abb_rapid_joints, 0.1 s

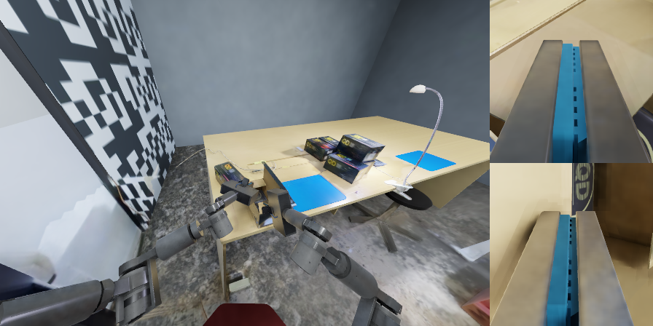R joints 131 -97 35 100 -4 -87 131, 462 -92 122, 76 27 -59, 55 20 81, 0. L joints -118 -105 149 -77 24 51 -45, 576 -28 123, 80 -44 -41, -49 -87 -1, 0. Torso joints 166. Base. Camera 54 1 609, 83 0 -56, 1 -100 0
T_ROB_R: MoveAbsJ [131.4,-97.0,34.7,100.4,-3.7,-87.1,131.1], vmax, fine, tool0;
T_ROB_R: g_MoveTo 0.0;
T_ROB_L: MoveAbsJ [-118.2,-105.2,149.2,-76.7,24.4,50.5,-44.6], vmax, fine, tool0;
T_ROB_L: g_MoveTo 0.0;
Set_torso [166.1];
Set_base [0.0,0.0,0.0];

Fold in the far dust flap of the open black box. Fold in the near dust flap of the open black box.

T_ROB_R: MoveAbsJ [131.6,-96.0,33.6,100.3,-3.5,-85.9,132.5], vmax, fine, tool0;
T_ROB_L: MoveAbsJ [-118.2,-105.2,149.2,-76.8,24.3,50.8,-44.6], vmax, fine, tool0;
Set_base [0.0,0.0,-0.1];
